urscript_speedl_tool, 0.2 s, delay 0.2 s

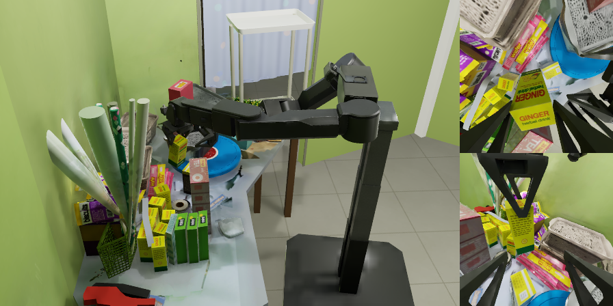R -160 1031 1615, -81 16 -56, -58 -22 79, 88. L -210 985 1534, -12 98 16, 76 -1 65, 60. Camera 1254, 0 56 83, 100 0 0

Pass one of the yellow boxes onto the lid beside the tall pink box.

speedl(in_tool([0.004, 0.008, -0.002, 0.00, 0.02, 0.00]), a=5) # right
rq_move(32) # right
speedl(in_tool([0.041, 0.083, 0.008, -0.06, 0.00, 0.38]), a=5) # left
rq_move(120) # left
